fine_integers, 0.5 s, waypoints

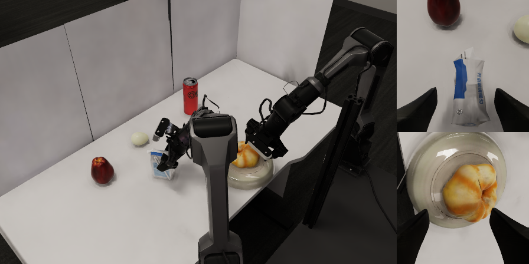R 186 -73 108, 34 0 -94, 94 5 34, 74. L 376 149 88, 47 32 -82, 52 -85 -3, 70. Camera -243 617 909, 52 -52 -68, -71 -71 0
18641,-7321,10760,19729,20827,3412,7361,37644,14878,8762,-27296,-7529,-8352,7028

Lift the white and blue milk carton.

18602,-7048,11033,19798,20826,3283,7464,37785,14569,8771,-27500,-7448,-8428,6962
